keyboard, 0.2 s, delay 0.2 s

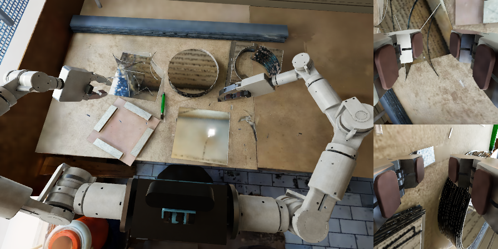R 233 1056 528, -73 68 6, -67 -74 8, 50. L -443 955 527, 30 86 42, -51 51 -69, 51. Camera 1088, 1 95 31, 100 -1 0

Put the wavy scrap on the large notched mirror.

R> d11 e1 L> x1
